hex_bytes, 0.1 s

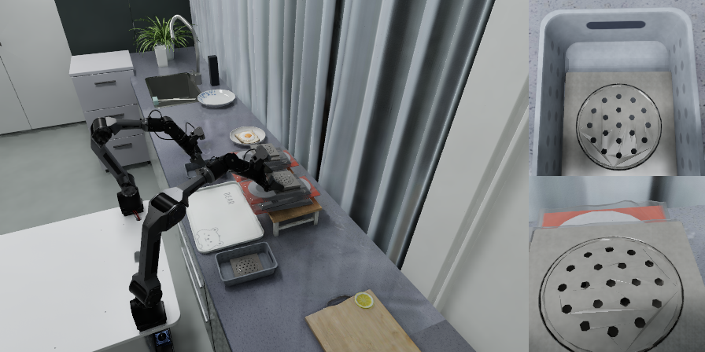R 38 770 1039, 78 55 28, 34 -1 -94, 100. L -288 878 1350, 51 84 17, 32 0 -95, 103. Camera 977, 0 59 81, 100 0 0

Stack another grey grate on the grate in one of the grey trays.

8008008008008008002D98788307A07E186781F000
